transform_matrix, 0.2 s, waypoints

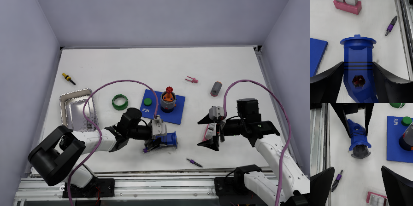R 169 -138 166, 11 93 -35, 99 -12 0, 85. L 182 -3 81, 3 -93 -36, -100 -1 -4, 51. Camera -155 47 969, 50 -1 -87, -1 -100 1
right matrix: 0.039 0.993 0.110 0.169 0.345 -0.116 0.931 -0.138 0.938 0.002 -0.347 0.166; gripper: 0.085
left matrix: -0.037 -0.999 0.028 0.182 -0.360 -0.012 -0.933 -0.003 0.932 -0.045 -0.359 0.081; gripper: 0.051

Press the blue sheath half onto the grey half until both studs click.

right matrix: 0.037 0.993 0.109 0.169 0.345 -0.116 0.931 -0.138 0.938 0.003 -0.347 0.166; gripper: 0.086
left matrix: -0.040 -0.999 0.020 0.183 -0.368 -0.004 -0.930 -0.003 0.929 -0.044 -0.367 0.075; gripper: 0.010
